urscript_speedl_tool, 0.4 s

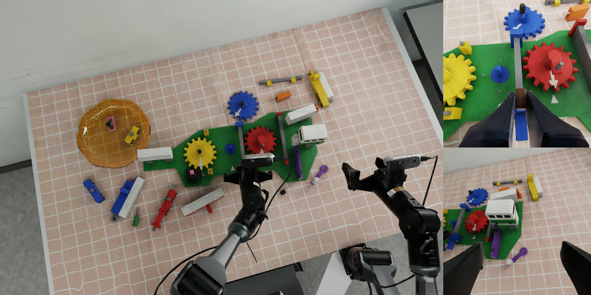R 375 922 197, -22 69 69, 97 13 18, 90. L 76 1092 238, -4 71 70, 100 0 6, 12. Camera 1180, 0 97 26, 100 0 0

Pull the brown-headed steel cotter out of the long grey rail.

speedl(in_tool([0.000, 0.000, 0.000, 0.00, 0.00, 0.00]), a=5) # right
rq_move(30) # right
speedl(in_tool([0.005, 0.001, -0.007, 0.00, 0.00, 0.00]), a=5) # left
rq_move(255) # left
